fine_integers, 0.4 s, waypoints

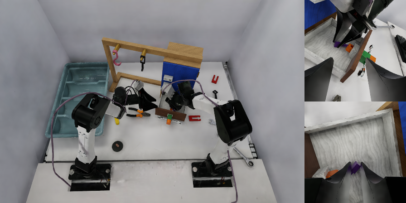R 363 -127 53, 40 52 -75, 86 -49 13, 17. L 340 -24 120, 12 -99 1, -91 -10 40, 59. Camera -167 10 942, 53 -2 -85, -2 -100 1
36258,-12653,5292,-23280,-14352,-9598,1716,33951,-2354,12030,14318,-8180,9899,5942

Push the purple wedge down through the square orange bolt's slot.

33288,-19261,9244,-23308,-14470,-9655,0,33951,-2354,12030,14307,-8192,9919,6038
